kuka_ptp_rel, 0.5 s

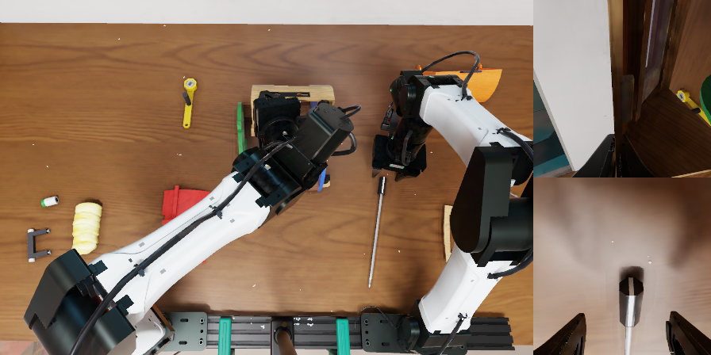R joints 3 119 84 -69 -3 14, 323 -226 42, -24 5 -97, -20 -98 0, 48. L joints -48 94 72 -20 -56 59, 389 39 249, 90 25 -36, -37 -1 -93, 3. Camera 63 34 786, 32 0 -95, 1 -100 0

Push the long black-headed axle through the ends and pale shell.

R: PTP_REL {A1 0.00, A2 0.02, A3 0.27, A4 0.00, A5 0.00, A6 0.00}
R: GRIP(47.9)
L: PTP_REL {A1 -0.08, A2 0.75, A3 -1.69, A4 1.94, A5 -0.97, A6 -0.08}
L: GRIP(0.0)
